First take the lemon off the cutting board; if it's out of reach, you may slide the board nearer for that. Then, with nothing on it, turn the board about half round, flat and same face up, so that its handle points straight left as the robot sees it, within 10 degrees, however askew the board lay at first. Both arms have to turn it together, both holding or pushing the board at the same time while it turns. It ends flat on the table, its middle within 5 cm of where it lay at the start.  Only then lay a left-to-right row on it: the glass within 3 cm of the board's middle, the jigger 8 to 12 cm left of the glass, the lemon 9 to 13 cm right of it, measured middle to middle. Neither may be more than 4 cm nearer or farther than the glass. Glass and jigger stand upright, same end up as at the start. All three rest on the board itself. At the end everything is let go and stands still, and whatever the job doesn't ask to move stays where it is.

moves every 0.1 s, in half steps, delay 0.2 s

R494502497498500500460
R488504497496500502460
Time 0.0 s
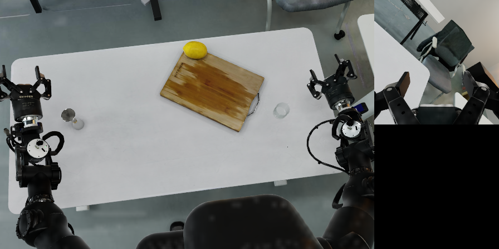C573 R612754384485521597567430526088e609710268 L376724368475491596423442475088e414708252

R473508491494500503460
R461512487490500503460
R446516482485500504460
R440516479485500506470
R436518478485498506487
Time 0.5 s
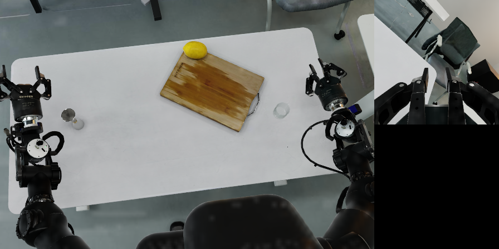C573 R604756382485529595568434531013e611711265 L376724368475491596423442475088e414708252

R438518481483498506500
R436518480483498506500
R432518480483498506500
R430522478483500506500
R430520480483500506500
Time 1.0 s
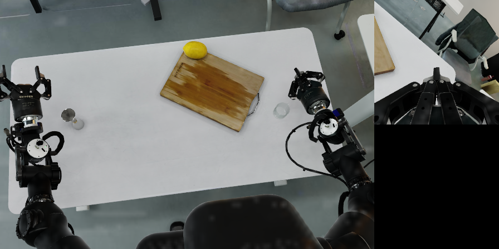C573 R588761377483542589571443540000e612712262 L376724368475491596423442475088e414708252

R432518480483498508500
R432514482483498508500
R429514484483498506500
R427514483485498506500
R427514483485498506500
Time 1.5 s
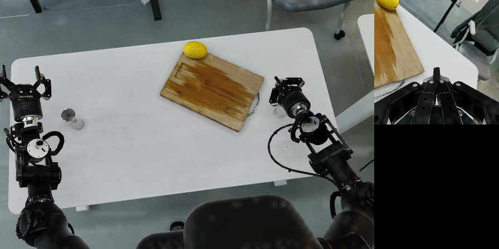C573 R574766372481554582574453548000e609714263 L376724368475491596423442475088e414708252

R430514482485498506500
R429514484485500508500
R429514484483500508500
R427514483483498506500
R431514484485498506500
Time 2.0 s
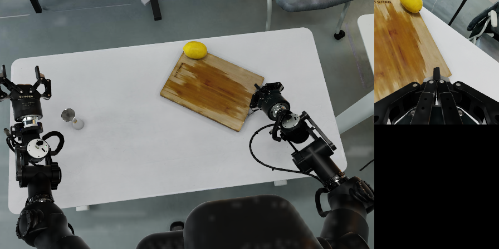C573 R555771366477566572577466555000e601717267 L376724368475491596423442475088e414708252

R432516482483500506500
R432516482483500506500e468494529
R429514484485498506500e468490531
R437514489485498504500
R435520486483500506500
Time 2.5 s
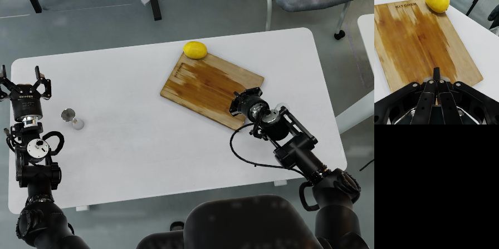C573 R539776361473574561578479560000e593718272 L376724368475491596423442475088e414708252

R435524484483500506500
R464514494492500501500
R472516495494500501500
R471526493490500503500e479484522
R465526490489498505500e479480526
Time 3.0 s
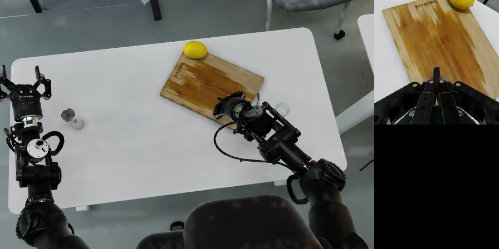C573 R527781358471580552579489561000e585716278 L376724368475491596423442475088e414708252

R487510505
R494512503496500500500
R494518499494500501500
R492518499
R494516499496500502500e494484515
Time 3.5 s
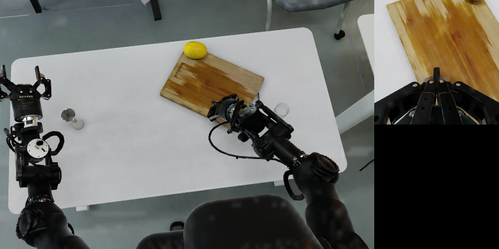C573 R522786357468583547578495562000e581714281 L376724368475491596423442475088e414708252

R494516499e496480518
R505510509500500500500
R504512504498500500500
R498512500496500502500
R496504500
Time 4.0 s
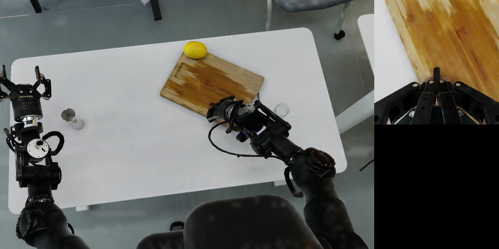C573 R522791357467584544579498562000e579712283 L376724368475491596423442475088e414708252

hold
hold
hold
R498504502
R498508502
R498510500
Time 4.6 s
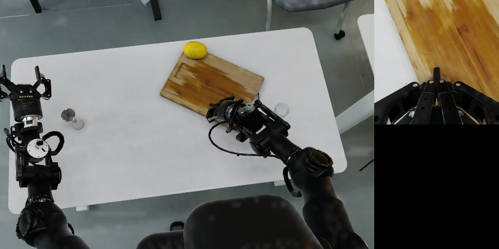C573 R521792357467584543579499562000e577712284 L376724368475491596423442475088e414708252

R500508500
R500508500
R500508500
R500508500e495488509
R500508500e495488509
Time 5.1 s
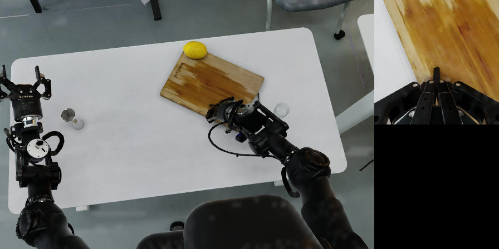C573 R521794357467584543579499562000e576712284 L376724368475491596423442475088e414708252

R505506505
R506510501
R500500500
R500500500500500500500
hold
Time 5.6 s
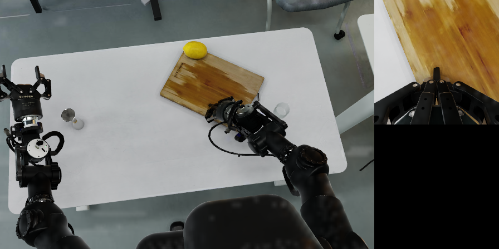C573 R521794357466583544578499562000e575710285 L376724368475491596423442475088e414708252

hold
R502504498
R502504498
hold
hold
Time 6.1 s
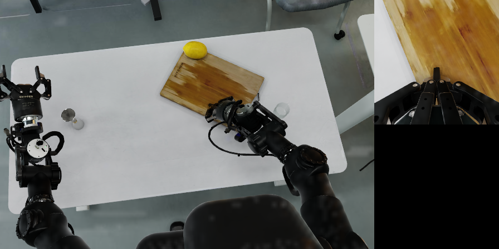C573 R521794357466583544579499562000e575710285 L376724368475491596423442475088e414708252

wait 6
R498506502
R498506502
R501504494
R504502486
R504502480
R503502476498498500500
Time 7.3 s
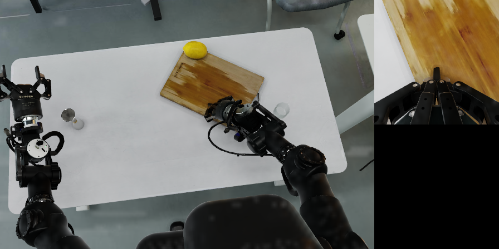C573 R520794357466583544578499562000e575711285 L376724368475491596423442475088e414708252

R501502472
R502504470500496500500
R502504470e526496499
R503504472498496500500e522492503
R505504476
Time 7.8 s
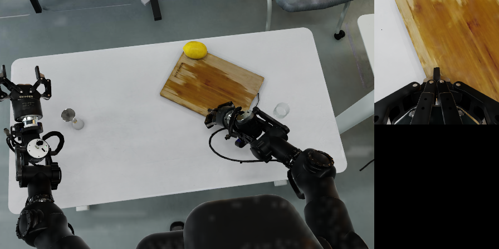C573 R520794351464582544577500563000e580712283 L376724368475491596423442475088e414708252

R504504484
R502504486
R502506484
R502506482498498500500
R502504484e507490505
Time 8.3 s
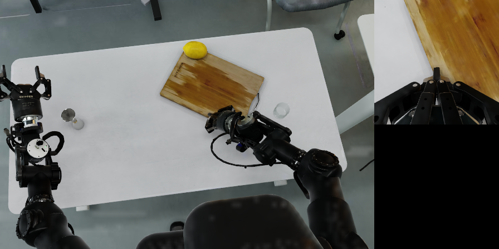C573 R520794348464583543576499565000e584711283 L376724368475491596423442475088e414708252

R502506486e505490507
R501506488
R502502496
R500500502
R500502504
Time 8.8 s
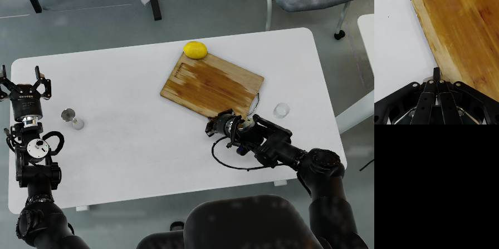C573 R520796345464583542575500566000e585711283 L376724368475491596423442475088e414708252

R498502504
R500500500
R500500500
hold
hold
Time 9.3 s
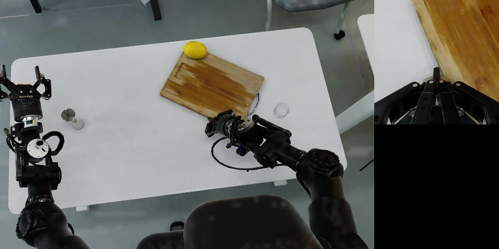C573 R520796345464583541575500566000e584711283 L376724368475491596423442475088e414708252

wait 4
R498486500
R498476498
R506458499496510504516
R514446500493520507516
R532458504493528509513
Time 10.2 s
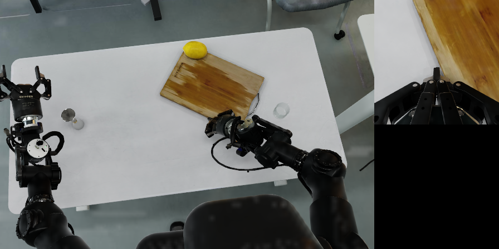C573 R520792344465584541577501563003e587710283 L376724368475491596423442475088e414708252

R548480504491534509500e537488494
R560496507489536509500e533488496
R561498515491534509500
R559502515491536511500
R559506509489536511500
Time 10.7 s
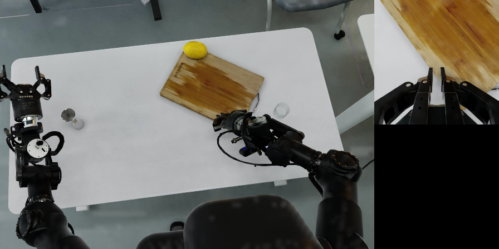C573 R531786347470584544592513538015e595708281 L376724368475491596423442475088e414708252

R559506509489536511500
R559506511489536509500
R561506511489536509500e519490496
R559506511489536509500e518486500
R565502516491536507500
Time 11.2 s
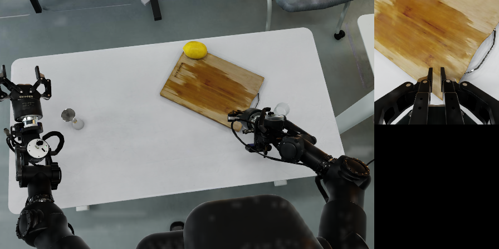C573 R545788349476586544597525504015e599709278 L376724368475491596423442475088e414708252

R558500517491536509500
R537502508493522505500
R531506508495518505500
R533506508493522507500
R537508508493522505500e507488505
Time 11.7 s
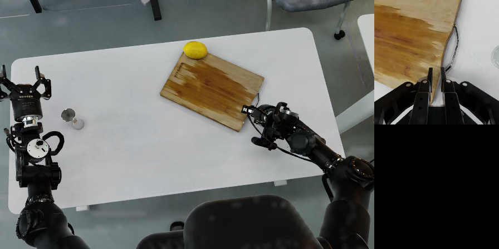C573 R557788352481588543593530479015e602708277 L376724368475491596423442475088e414708252

R522504505498512504500e507484509
R515504512500508502500
R509508513498508502500
R505510511498506502500
R501508510500506504500
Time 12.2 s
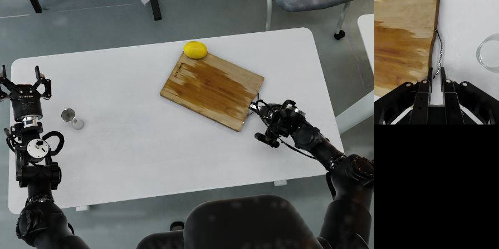C573 R564791353485589542588531465015e602707278 L376724368475491596423442475088e414708252

R503510510500506504500
R501510508500506504500e491492511
R501508508498506502500e490492513
R505500511
R499498506
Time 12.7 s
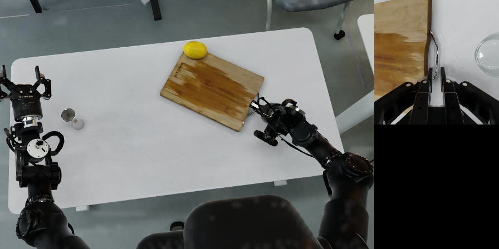C573 R564794355484590542586533461015e600707279 L376724368475491596423442475088e414708252

R498498502
R498498502
R498498502
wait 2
R495502505502500502500
R495506509
R497506506
R498508504
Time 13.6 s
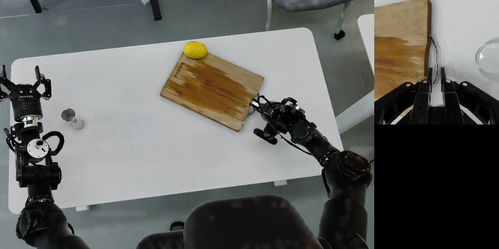C573 R564795357484589542585534460015e598707280 L376724368475491596423442475088e414708252

R500512504
R500512504
R500510504
R498508504
R498508504
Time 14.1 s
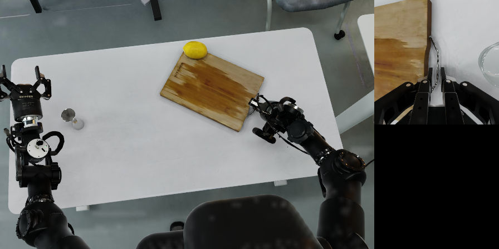C573 R564797358484589542585534460015e595708281 L376724368475491596423442475088e414708252

R500506504
R500506502
R500502500502500498484
R500502500502500500484
R500502498500498500493
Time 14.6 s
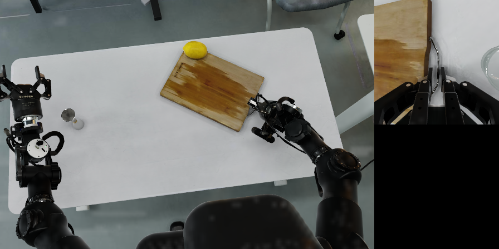C573 R563798359485589542585534460011e594708282 L376724368475491596423442475088e414708252

hold
hold
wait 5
R500502496
R499502494
R497502488500498500496
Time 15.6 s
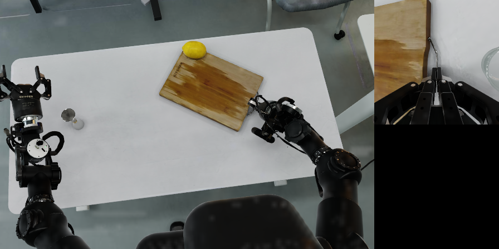C573 R563798359484589543586534461005e594708281 L376724368475491596423442475088e414708252

R498502482500496502496
R497502475500494502496
R495502471500492502496
R494502467500492500496
R494502465500492500496
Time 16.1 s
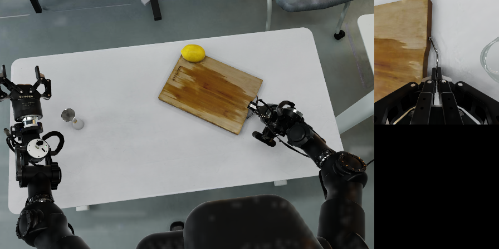C573 R562798354482589542587534465005e598708279 L376724368475491596423442475088e414708252

R496502465500492502496
R496502467
R499502478
R498502480e512492497
R498502480e512490499
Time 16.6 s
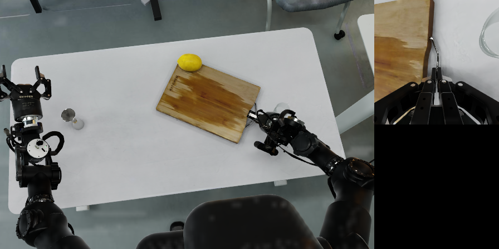C573 R561798347479588542589535470005e603708276 L376724368475491596423442475088e414708252

R498502480
R499502488
R499502488
R498502484
R498502484
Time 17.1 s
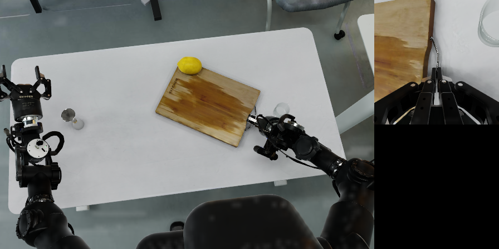C573 R560798344479588542589535470005e605707275 L376724368475491596423442475088e414708252

R499502488
R499502490
R501502494
R500502496
R500502496
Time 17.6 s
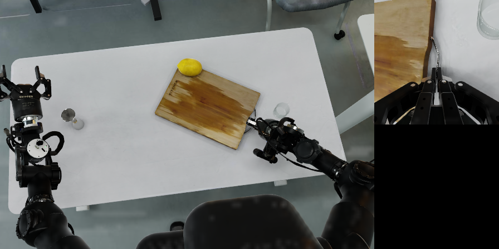C573 R560798342479588542589535470005e607707274 L376724368475491596423442475088e414708252

R500502496
R500502496
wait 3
R500502496
R501502492
R502502484500498502496
R505502478
R506502468
R506502462
R509504455
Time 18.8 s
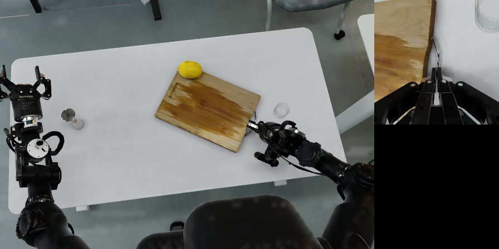C573 R560798338478588542588536470005e609706272 L376724368475491596423442475088e414708252

R510504451
R510504447500498500495e526484483
R511504443e526482483
R513504443
R511504443498498502495
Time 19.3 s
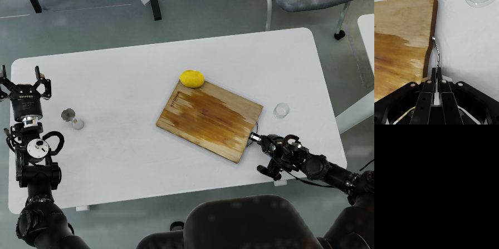C573 R561798326477587543588537472005e615704267 L376724368475491596423442475088e414708252

R511504443
R511504443
R511504443
R511504443
R510506449500500500496
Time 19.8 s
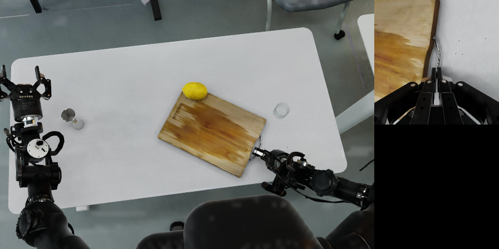C573 R563797313475587542588538473005e620702262 L376724368475491596423442475088e414708252

R509506455
R509506461e509490495
R508506465e506488501
R507506475
R508508481
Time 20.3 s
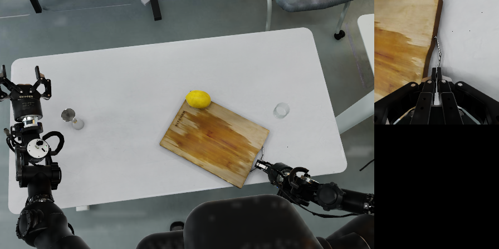C573 R564797305475586544588540473002e623701258 L376724368475491596423442475088e414708252

R505504489498502500516
R502500496500502502516
R501496506502502502513
R505498507
R505500505
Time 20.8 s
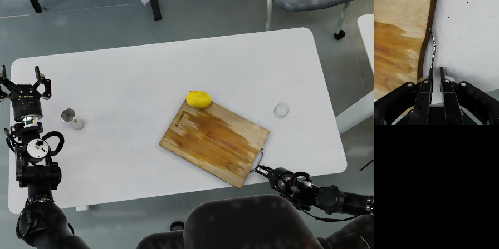C573 R564798301474587542588539472014e624700258 L376724368475491596423442475088e414708252

R505500505
R505500505
R508490501
R511480495
R505458495502496498500
R500442496506490497500
R482444518513480491540
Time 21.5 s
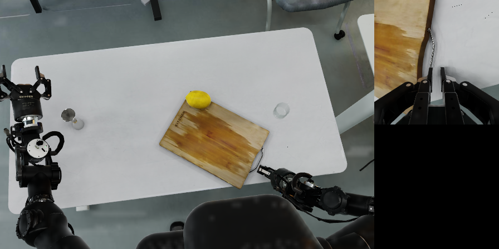C573 R566794299475587542588538473015e625698258 L376724368475491596423442475088e414708252

R468456534518472488540
R454466547521468488540
R452474549521468488540e477500546
R452478549519468490528e474500549
R453476555521468488514
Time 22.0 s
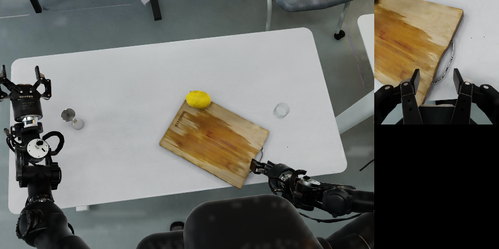C573 R559785305473584547595530499073e624694262 L376724368475491596423442475088e414708252

R454478553521468488500
R452478549520468488500
R454478551520470488500
R454476551520468488500
R454478549520468488500
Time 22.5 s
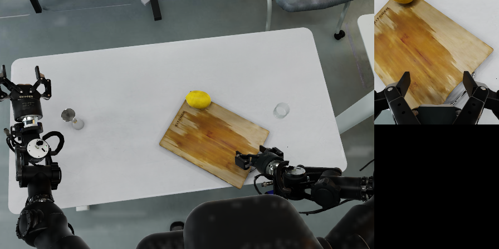C573 R548781316468579552594517531086e618694271 L376724368475491596423442475088e414708252

R452476551521468488500
R450476549520468488500
R452476549520468488500
R452476549521468488500
R452478549520468488500
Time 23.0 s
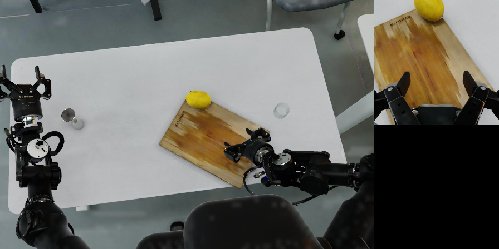C573 R537777327462575554581499558086e611693279 L376724368475491596423442475088e414708252

R452478547520468488500
R452474549520468488500
R452476547520468488500
R452476549520468488500
R470484529511482493500
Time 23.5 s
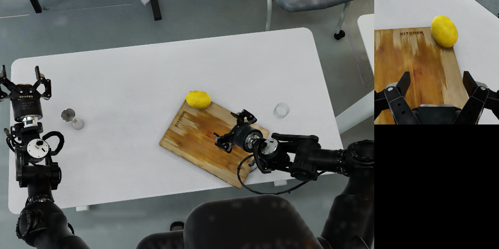C573 R526773337455571554560479577086e603691286 L376724368475491596423442475088e414708252

R473488527511484495500
R470494529513480493500
R468492531513480493500
R480494520508488497500
R484500514506490497500
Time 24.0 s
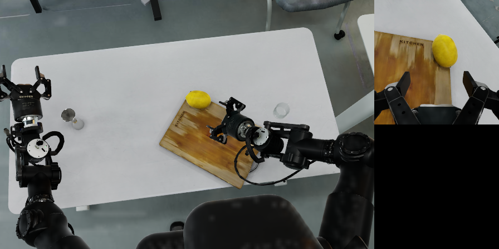C573 R519772344451569553544467584086e597689290 L376724368475491596423442475088e414708252

R484506512506490497500
R484504512506490497500
R487504511504490496500
R486504513504490498500
R486502513506492499500
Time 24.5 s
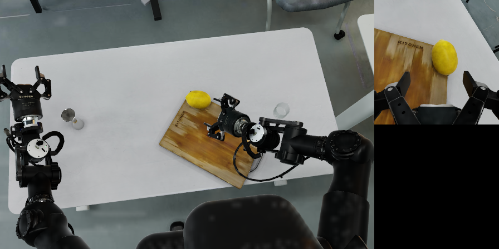C573 R517774346449569552536462585086e593690291 L376724368475491596423442475088e414708252

R489504511506492497500
R489502505504494498500
R494498503
R496494504
R496496504
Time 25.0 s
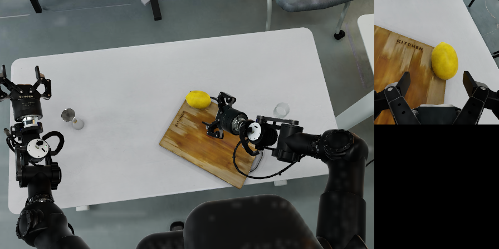C573 R515776348447568552531458586086e591691292 L376724368475491596423442475088e414708252

R496496502
R496494502
R498496502
R498496502
hold
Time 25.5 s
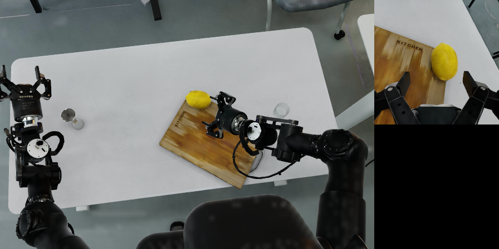C573 R515776348447568552530458586086e590691292 L376724368475491596423442475088e414708252

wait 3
R499504510500502498500
R498510518500504496500
R492520533503506492500
R487530543503508488500
R481538542503508488500
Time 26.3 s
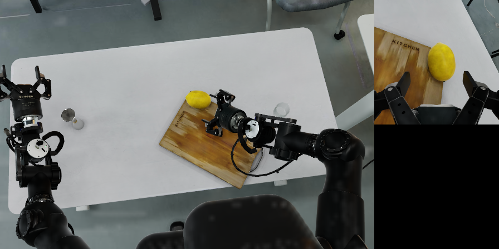C573 R515777352451568554531456584086e586693292 L376724368475491596423442475088e414708252

R476544535501508488500
R474546531501506492500
R471546527
R480538518
R487528509
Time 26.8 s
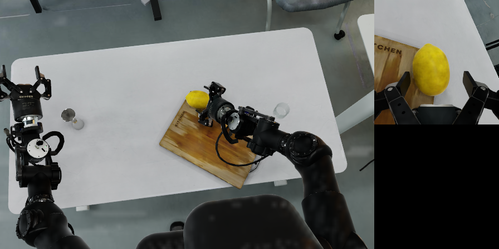C573 R510786363459571558533452581086e571699292 L376724368475491596423442475088e414708252

R494514503498500500466
R496508498498500500466
R498504498500500500476
R500504496500500500491
R500502496500500500492
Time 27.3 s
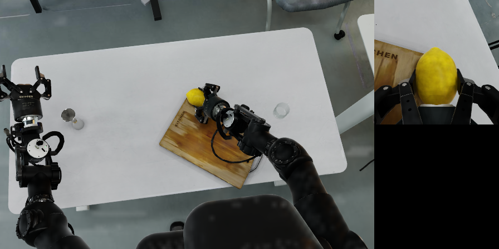C573 R508789365459571558532452582061e564704289 L376724368475491596423442475088e414708252

R500502498500500500492
R500488498
R500472498
R500434502
R501404508
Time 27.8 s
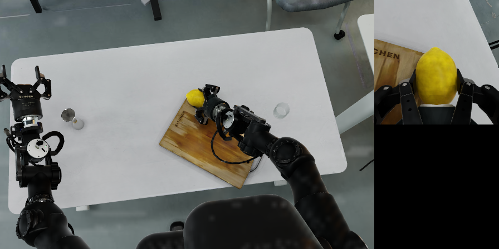C573 R508788363460571557532453582061e566702290 L376724368475491596423442475088e414708252

R499430510e541464515
R499470508e518494502
hold
hold
hold
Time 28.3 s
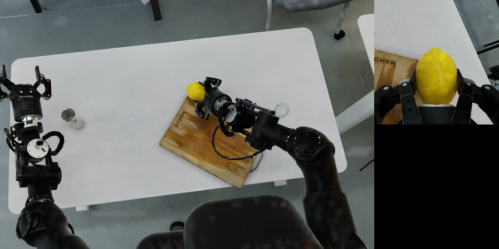C573 R508776364459571558532452582061e574694294 L376724368475491596423442475088e414708252

hold
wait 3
R508500497
R519500494500502500490
R540504489500506500490
R554504482500508500490
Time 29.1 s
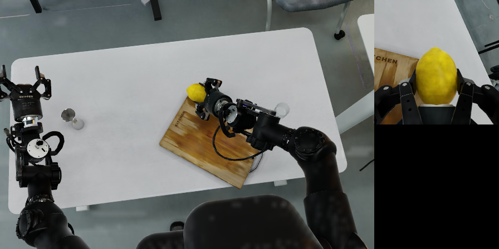C573 R509776363460571558533452582061e577694294 L376724368475491596423442475088e414708252

R567506478500508500490
R569506476500508500490
R571508476500510498490 L506502497500502502460
R570508474500510498490 L513506493498504504460
R570508474498510500490 L526514485495508507460
